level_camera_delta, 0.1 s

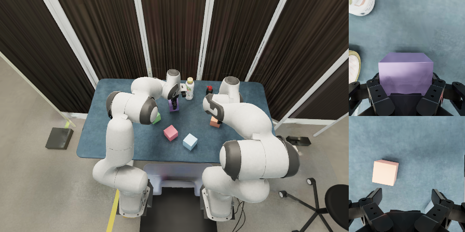R 263 1011 594, 1 100 -2, -17 -2 -99, 85. L -24 1148 786, -2 100 0, 16 0 -99, 67. Camera 1216, -1 86 51, 100 2 0

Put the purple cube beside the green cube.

R508537531502508500500 L470492480500481498460
